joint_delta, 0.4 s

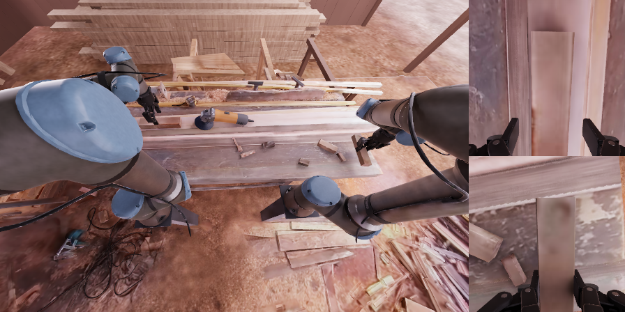R joints -131 -94 -125 -53 90 -33, 237 -734 78, 0 0 -100, -15 -99 0, 40. L joints -72 -86 -121 -65 89 -71, 436 352 153, 0 -1 -100, 100 0 0, 77. Camera -121 -6 762, 46 -4 -89, -6 -100 2

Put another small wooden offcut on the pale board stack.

R499473482546501496460 L500545607349500500499
